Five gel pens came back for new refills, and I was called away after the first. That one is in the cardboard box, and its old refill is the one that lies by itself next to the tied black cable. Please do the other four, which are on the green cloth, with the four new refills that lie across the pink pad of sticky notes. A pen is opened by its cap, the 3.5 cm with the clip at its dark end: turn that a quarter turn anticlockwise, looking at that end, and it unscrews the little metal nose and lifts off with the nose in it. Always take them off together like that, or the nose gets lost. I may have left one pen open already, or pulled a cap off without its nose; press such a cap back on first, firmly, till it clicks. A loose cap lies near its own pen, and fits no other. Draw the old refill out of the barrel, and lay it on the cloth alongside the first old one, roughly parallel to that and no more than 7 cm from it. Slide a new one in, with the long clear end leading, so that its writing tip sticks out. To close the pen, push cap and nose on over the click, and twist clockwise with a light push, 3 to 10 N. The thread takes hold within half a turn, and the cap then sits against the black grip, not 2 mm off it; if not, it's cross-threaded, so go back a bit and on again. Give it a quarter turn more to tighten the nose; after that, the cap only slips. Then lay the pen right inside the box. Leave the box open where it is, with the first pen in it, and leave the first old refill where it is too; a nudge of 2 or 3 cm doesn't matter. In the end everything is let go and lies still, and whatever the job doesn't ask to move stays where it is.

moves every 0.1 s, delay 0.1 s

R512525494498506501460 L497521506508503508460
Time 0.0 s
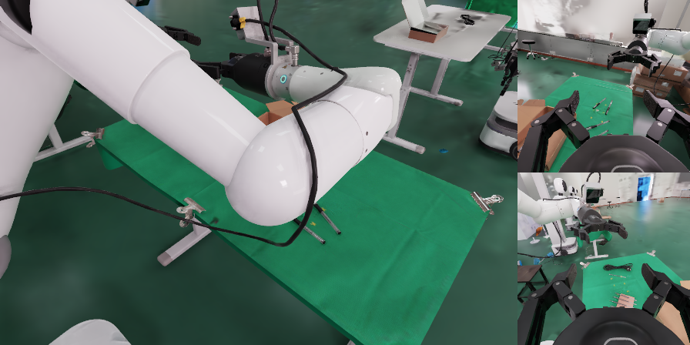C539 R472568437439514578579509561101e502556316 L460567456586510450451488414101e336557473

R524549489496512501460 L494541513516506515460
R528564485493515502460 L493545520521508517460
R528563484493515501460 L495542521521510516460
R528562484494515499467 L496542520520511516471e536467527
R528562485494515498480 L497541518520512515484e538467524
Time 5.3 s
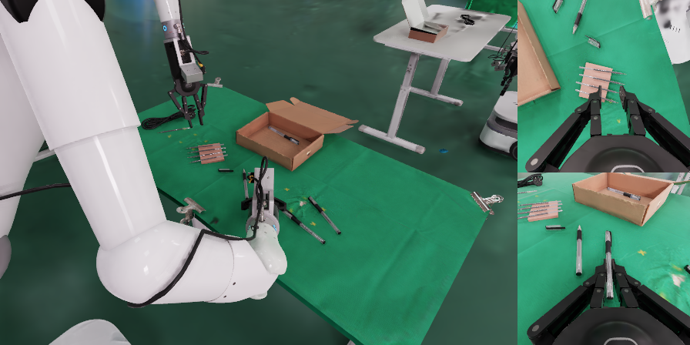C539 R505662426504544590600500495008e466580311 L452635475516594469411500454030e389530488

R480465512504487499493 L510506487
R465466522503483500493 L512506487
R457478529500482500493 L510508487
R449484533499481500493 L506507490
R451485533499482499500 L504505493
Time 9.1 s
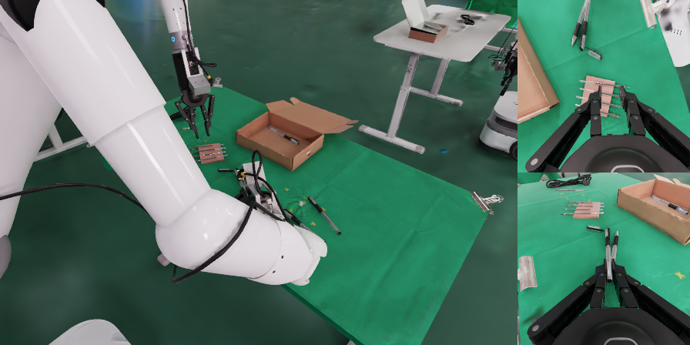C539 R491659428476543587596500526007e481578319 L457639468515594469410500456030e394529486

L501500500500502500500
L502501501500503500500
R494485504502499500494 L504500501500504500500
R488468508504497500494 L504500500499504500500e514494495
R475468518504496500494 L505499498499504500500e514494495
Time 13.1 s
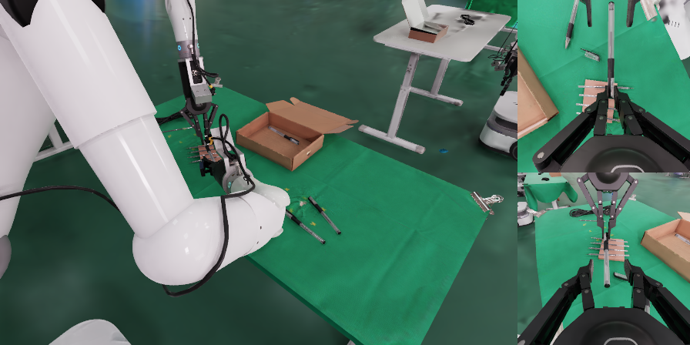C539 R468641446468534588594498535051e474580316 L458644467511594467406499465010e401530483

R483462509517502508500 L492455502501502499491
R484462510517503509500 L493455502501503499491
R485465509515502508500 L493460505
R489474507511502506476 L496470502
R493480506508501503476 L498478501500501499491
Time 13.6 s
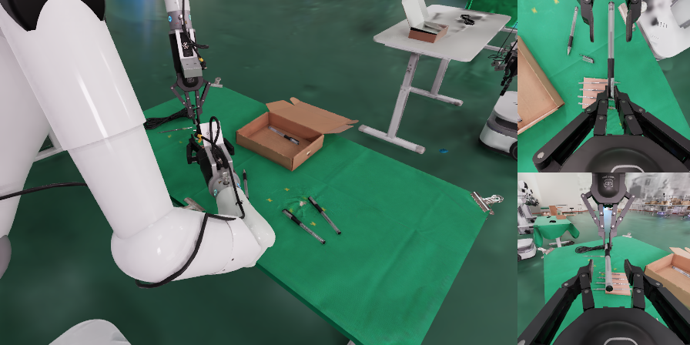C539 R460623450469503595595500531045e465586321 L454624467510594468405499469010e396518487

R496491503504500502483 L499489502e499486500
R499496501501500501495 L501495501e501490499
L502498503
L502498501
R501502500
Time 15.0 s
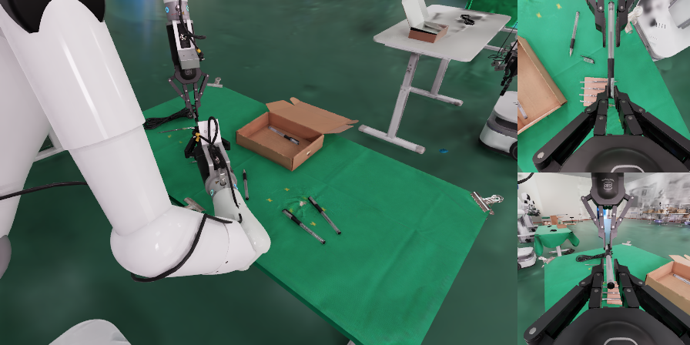C539 R460621451469500595595501531012e464587323 L453621468510594467405500469010e395514487

R498499500500499500493
R498499500501500500493
R498500500501500500493
R498500500507500478493
R499499500515500456493
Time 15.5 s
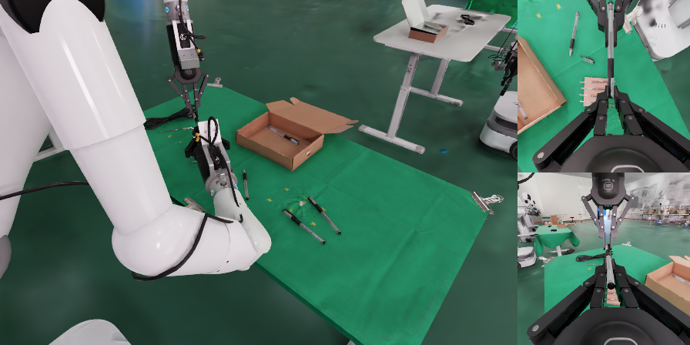C539 R460621451469500595595493531008e464587324 L453621467510594467405500469010e395514487

R499500500517500450493
R499500500517500451493
R499500500517500450493
R498500500517500451493e499500501
R498500500517500450493e501500500
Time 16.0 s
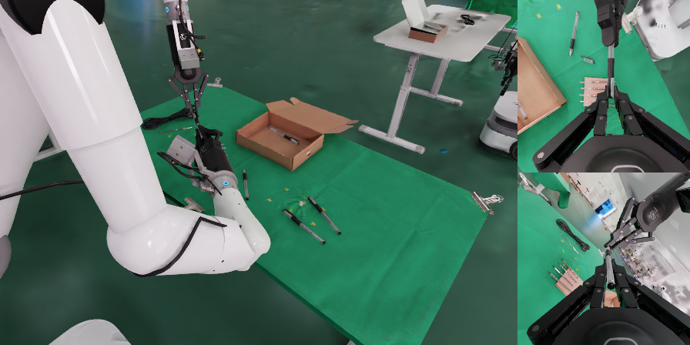C539 R460621451469500595546413515008e461588325 L453621467510594467405500469010e395514487

R499500500516499450493
R499499500516499450493
R498500500517500451493
R499500496510500473493
R501500491502500495493
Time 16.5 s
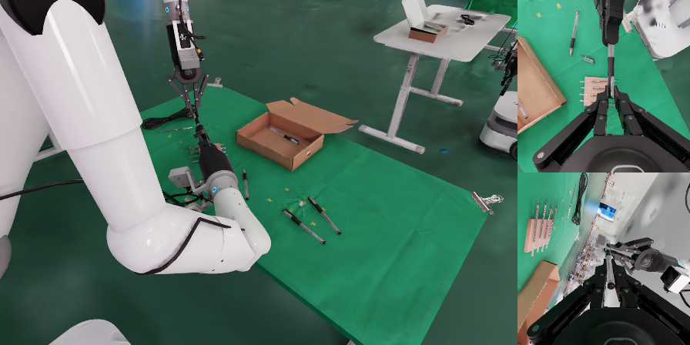C539 R460621450469500595461409487008e461588326 L453621468510594468405500469010e395514487

R505500479497499510493
R509501469493500520493e515490480 L499501502
R511501462492500522493e517487476 L498502506
R514502460492501522493
R513501466494501518493
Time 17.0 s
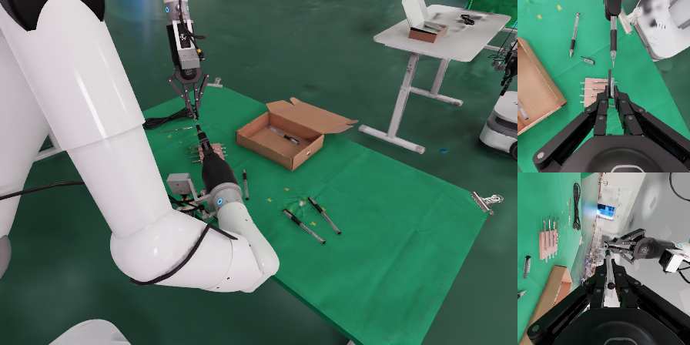C539 R463620438469500595485401495008e465585320 L453621467510594467405500470010e395514487

R509500474496501513493
R505500487498500506493
R502500496
hold
hold
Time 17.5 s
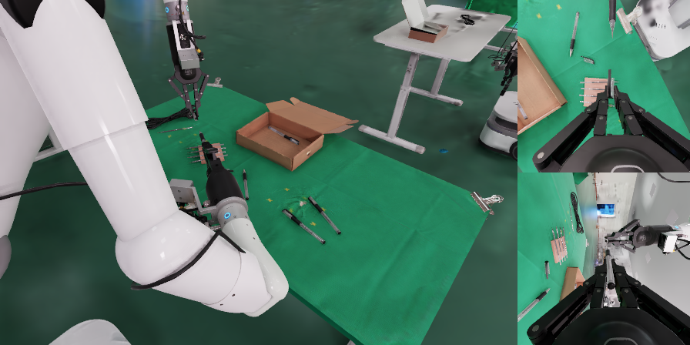C539 R466620429469500595500400500008e468583317 L453621467510594467405500469010e394515487

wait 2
L485517511499497501491
L469535521498495501491
L457546527498492502491
L457546526498491502491
L458546526499492501491
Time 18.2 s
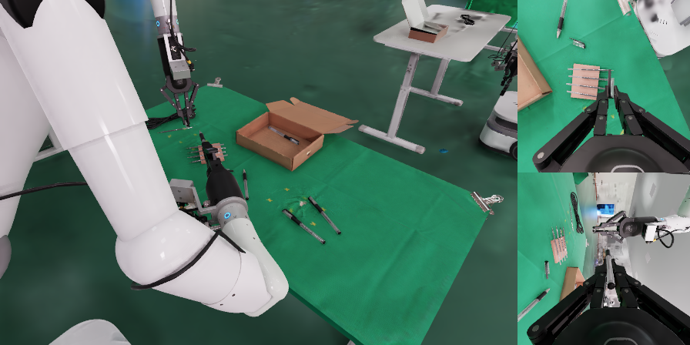C539 R466620429469500595500400500008e469583317 L443634476512594467407499464010e386522490

L457546526500492500491
Re504496495 L461545522501492500491
Re504496495 L464544520501493501491
R502501499 L479536510501496500491
L491528502
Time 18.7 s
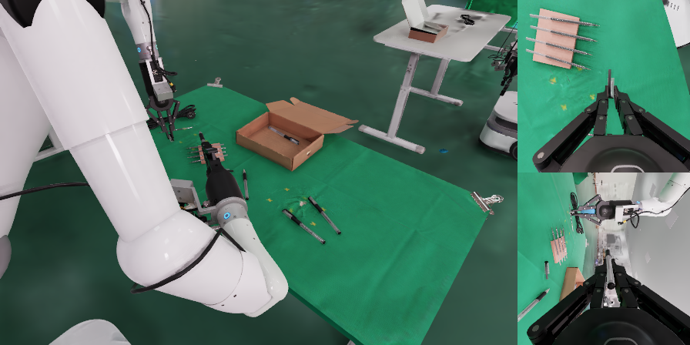C539 R467620429469500595500400500008e470582316 L424657489516594471412500453010e373533490

L499518497
L500512497
L503505496499500500515
L502502497499500500515
L503500497499500500512
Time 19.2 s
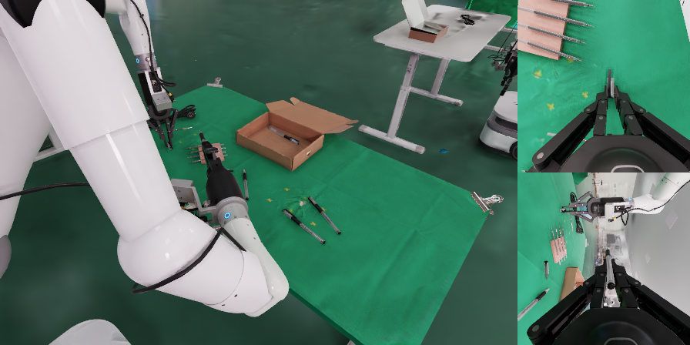C539 R466620429469500595500400500008e470582316 L423662489516594471412500453016e373537489

L502500498
L502500497
L502500497
L501500498
L505478496501501501500
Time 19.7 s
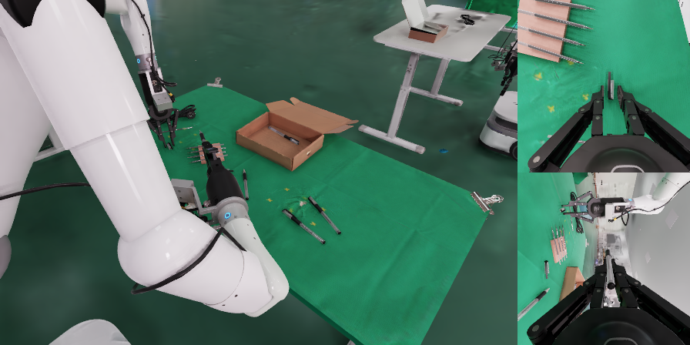C539 R466620429469500595500400500008e470582316 L424662488516594470412500453023e375536489

L510455494501502502500
L525446490505506504500
Re504497496 L534451486509508507500
Re504496496 L544452477511512506492
L545452478513511505492
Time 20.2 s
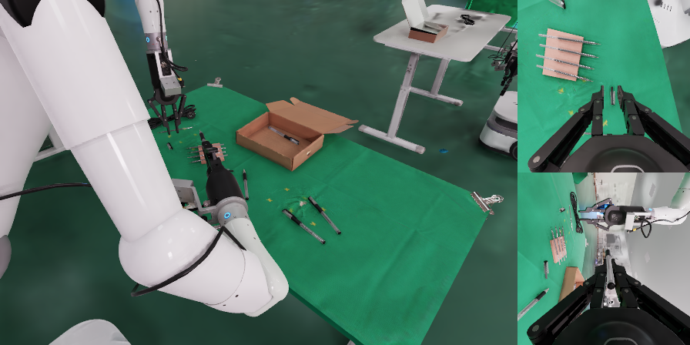C539 R466620429469500595500400500008e470582316 L433642480506597475410494457022e382523490

R494500517 L543454478515511503494
R488500535 L541455478516511501500
R484499544 L530466485513508500500
R483500544500501500493 L522476491510506499500
R486498534 L509489499506503500500
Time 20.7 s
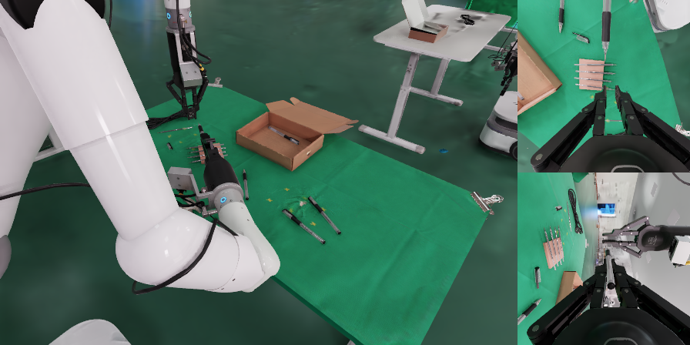C539 R463621442470501595499400500008e468584318 L451623469500600496405499467015e402506483

R488499524 L503496501502502500500
R493501511 L499499503
R495498504 L500499503
R496499501 L500500503
R496499500 L500500502
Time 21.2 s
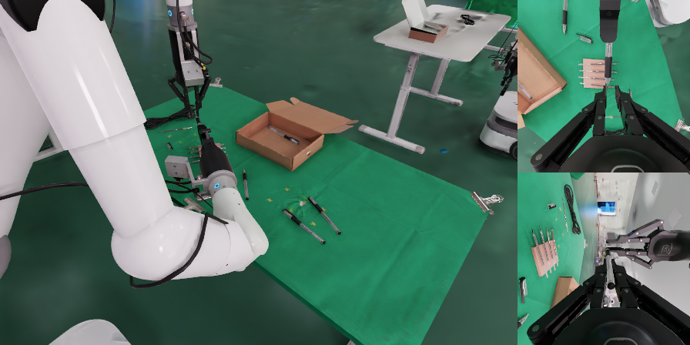C539 R461620451471500596499400500008e466586321 L453621468500600499405500469015e405503481

R497500500
R496500500
hold
hold
hold
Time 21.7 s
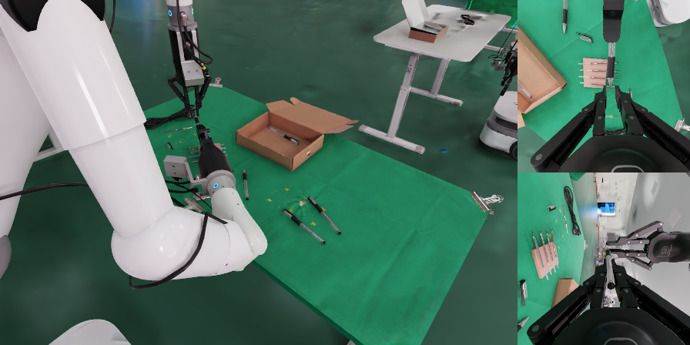C539 R460620451470500595500400500008e466586321 L453621469500600499405500469015e405503481

hold
L502500499500503500500
L504500498500506500500
L504500498500504500500
L502501498
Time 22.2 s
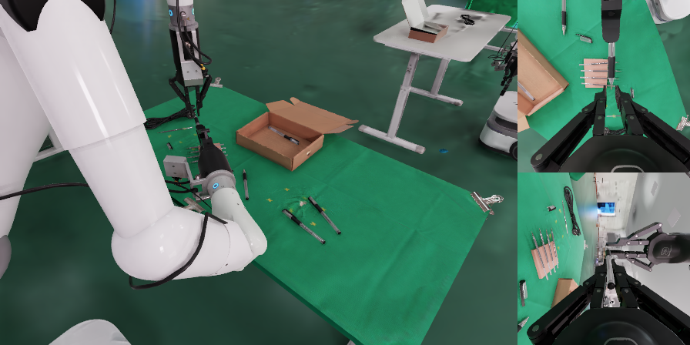C539 R460620451470500595500400500008e466585321 L453621469500600500404500474015e406503481

L501501498500501500485
L500501498500501500485
L500500498500500500492
L501500498
hold
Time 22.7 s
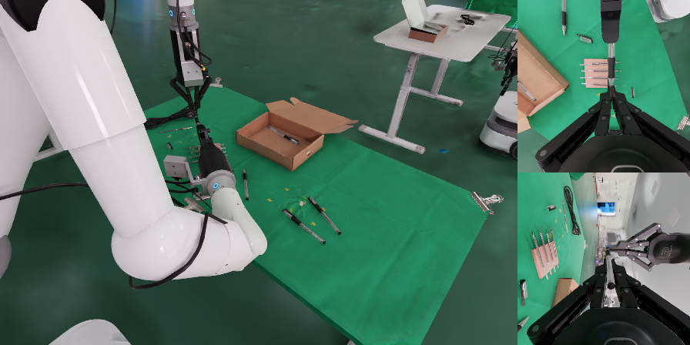C539 R460620451470500596500400500008e466585321 L453621469500600500403500474001e406503480

hold
R503500488 L500500501
R506500475 L499500504
R510500460 L497500511
R512500452 L496500517
R511500458 L494500525
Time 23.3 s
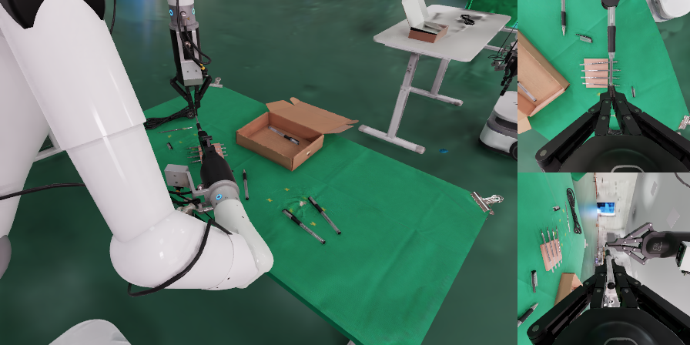C539 R463620437470500595499400500008e467583316 L453621471500600500403500476001e405504481

R509501468 L491501531
R505500483 L489501536
R503500494 L487501539e489499505
R502499500500499501493 L476514532499481501499e483505509
R503500501500498501493 L468525524498462501499
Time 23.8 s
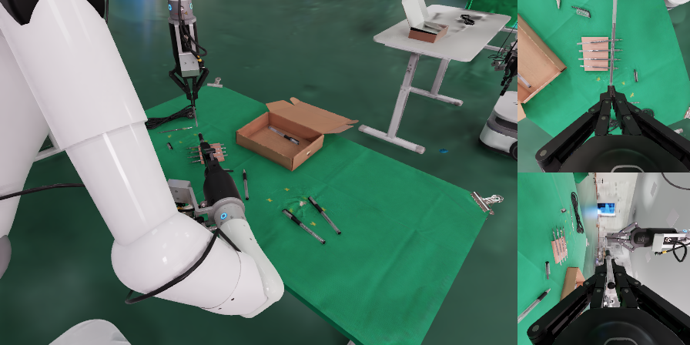C539 R465620429470500595500400500008e470581314 L449622486500600500404500471001e399505484

R503499502500497500493 L461532519498458502499
R503499502 L459534520498458502499
R502500501 L460534520499458502499
Re509497503 L459534520500458502499
Re509497502 L459534519500458501499
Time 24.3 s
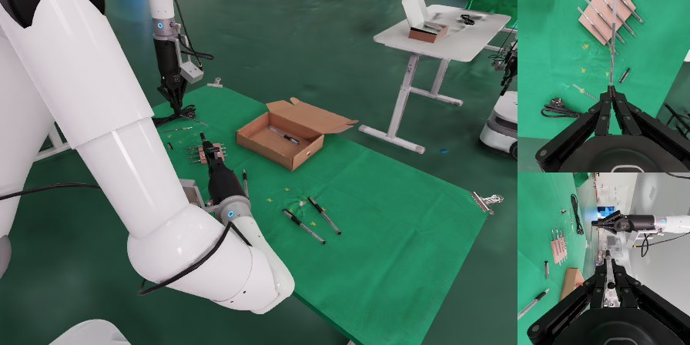C539 R466620429467500594500400500008e473581316 L432637496499600497451497413001e386512489

R503501499 L458534520501458501499
R503501500 L458535520502458501499
Re504500504 L460536518502460500499e468523502
L471533512501474500499e479523501
R502500500 L481531505500488501499
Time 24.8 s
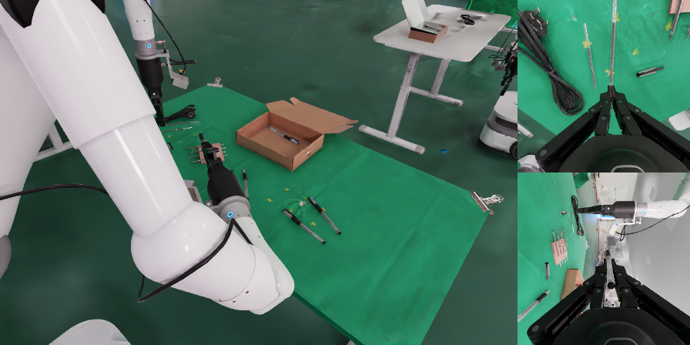C539 R466620429467500594501400500008e475580316 L413655506500600500525500403001e373521492

L494521500500496500499
L497513499
L498506499
L498503500
L498501501
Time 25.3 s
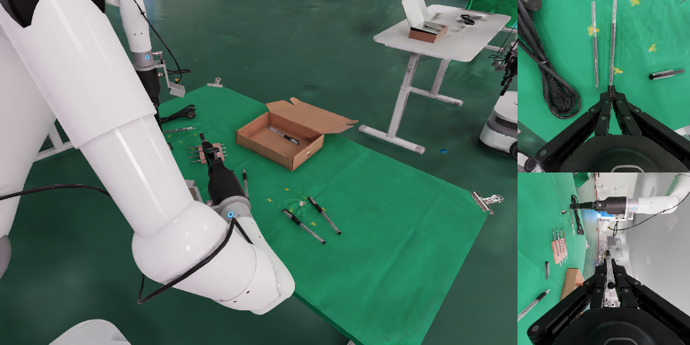C539 R466620429467500594500400500008e475580316 L412661506501600500528500404001e371526492

L498500501
L498500501
L498500501
L499500501
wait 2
L500501501
L500502500
L500503499
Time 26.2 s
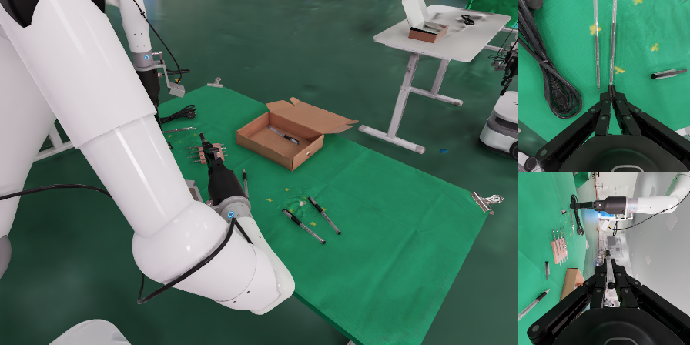C539 R466620429467500594500400500008e475580316 L411661507500600500528500404001e371526492

L500503499
L500503499
L500503500
L500504500
L500504500
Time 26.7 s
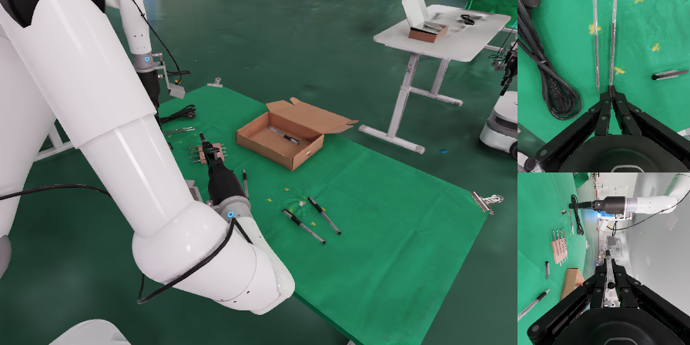C539 R466620429467500594500400500008e475580316 L411663506501600500528500404001e371527491

L501503499
L500500500
hold
L500499500
L500498499
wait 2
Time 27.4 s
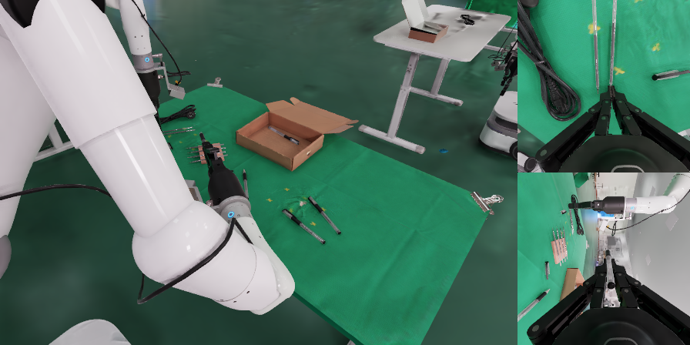C539 R466620429467500594500400500008e475580316 L411663506501600500528500404001e371527491

hold
L500500501500500500514
L500500501500500500510
L500500500500500500507
hold
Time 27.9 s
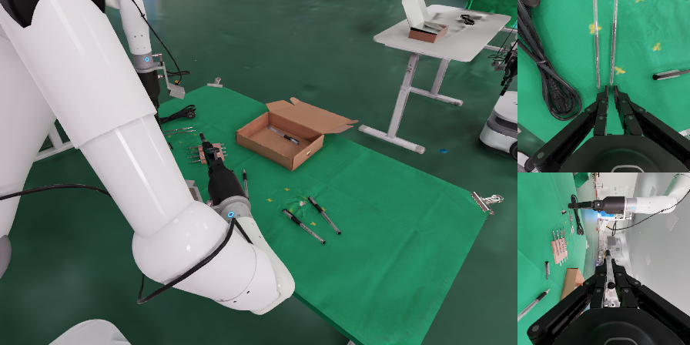C539 R466620429467500594500400500008e475580316 L411663507500600500528500404010e371526492

hold
hold
L507485496
L514470492499501500500
L532476485499503500500
L547489477499504500500
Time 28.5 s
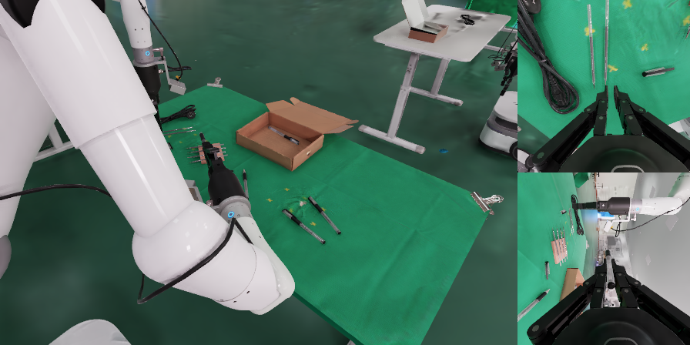C539 R466620429467500594500400500008e475580316 L414657504499600499528499404010e374524491

L555498469499506500506
L554499469500506500506
L551500468500507500505
L549500468500507499500
L537500475501504499500e530509488
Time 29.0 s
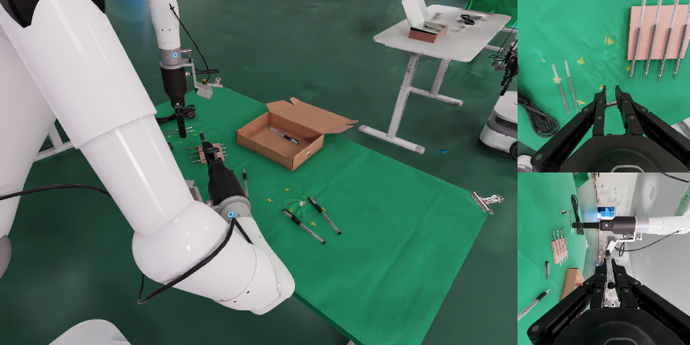C539 R466620429467500594500400500008e475580316 L438655491500600499520499402016e393523488

L525501482501503500500e520509490
L510502491
L504502495
hold
hold
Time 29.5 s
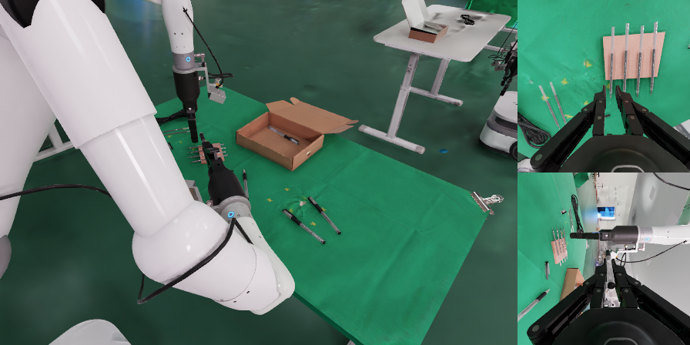C539 R466620429467500594500400500008e475580316 L447655485500600500517500401017e401526484

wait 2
L499506499
L499511499
L499514498499501500500
L499515499
L499512499
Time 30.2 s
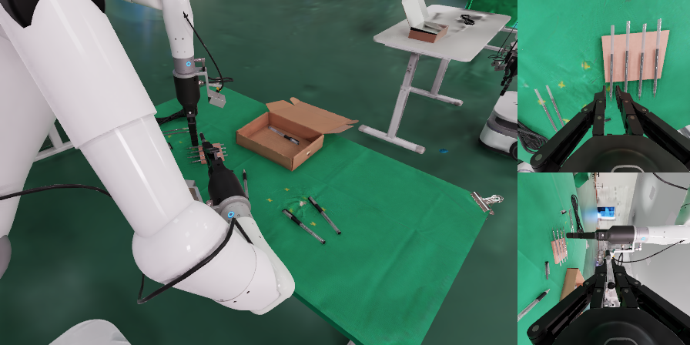C539 R466620429467500594500400500008e475580316 L447659485500600500516500401017e401528484

L500509498
Re504499503 L500505499500500500483
Re504499503 L499502500500500500483e496505501
L500501498500500500491e496504501
L499501498
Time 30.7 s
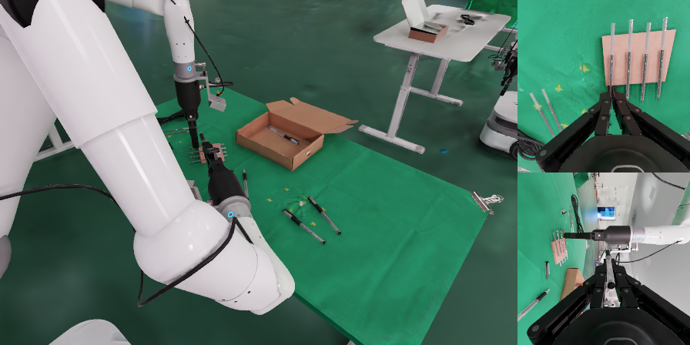C539 R467620429467500594500400500008e476579316 L447661485500600500516500401002e402531483

L499501499
hold
R499499502 L499481498500504500499
R499499504 L500461497500509500499
R498500504500499500493e503501505 L505453498500524499499
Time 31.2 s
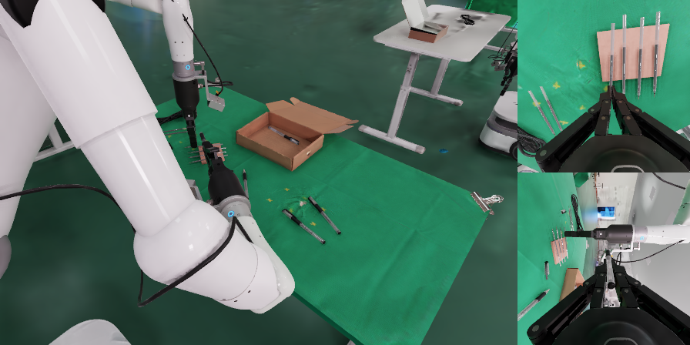C539 R466620430467500594500400500008e476579316 L446655483499600499509499400002e401528484

R498501504e503501505 L508456497500536499499
R499499503 L506460494500539500499
L507462493500540499499
L508463492500540499499
L507463492500540499499
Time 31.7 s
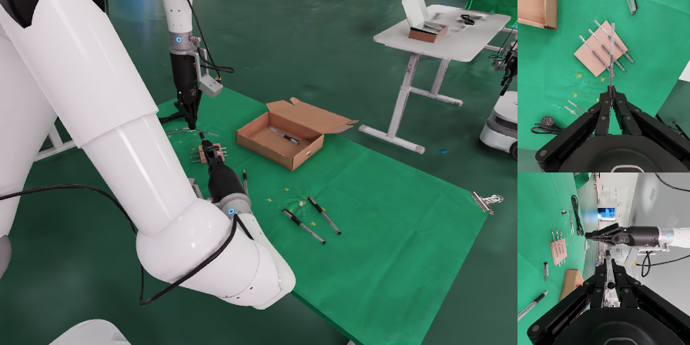C539 R466620431466500594500400500008e476579316 L447638480499600498447498415002e401517485

L508462492501540498499
L508463491501540498499
L508471487501530499499
L509479483501519499499
L507489485501511499499
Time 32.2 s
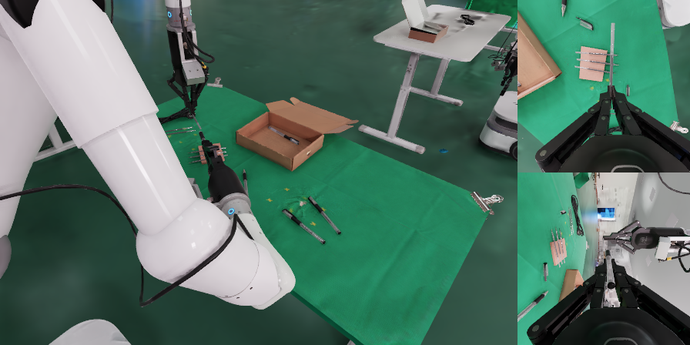C539 R466620431466500594500400500008e476579316 L450622473499600499406499467002e402507483

L506495491501503499499
L504498497e503491496
L503498500e502491497
L502497501
L502498501
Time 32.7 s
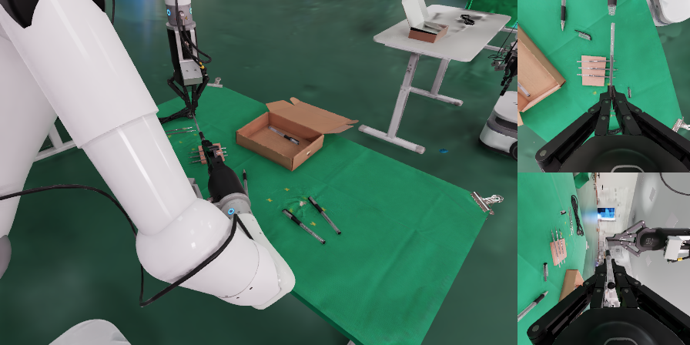C539 R466620431466500594500400500008e476579316 L451621470500600499405500469002e404504482

L501499501
L501499501
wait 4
R499499503
R498498506
R498498506
R498500505
